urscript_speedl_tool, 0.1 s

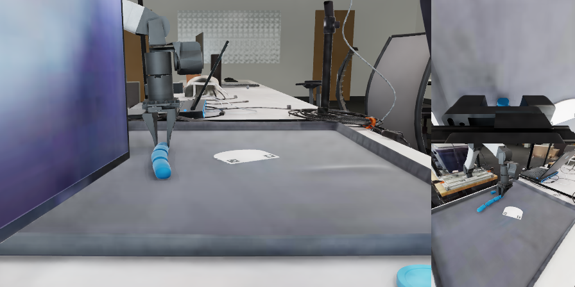R -117 168 872, 5 100 0, 100 -5 2, 23. Camera 193, 0 19 98, 100 0 0

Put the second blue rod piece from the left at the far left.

speedl(in_tool([-0.001, -0.005, 0.001, 0.00, 0.00, 0.00]), a=5)
rq_move(179)
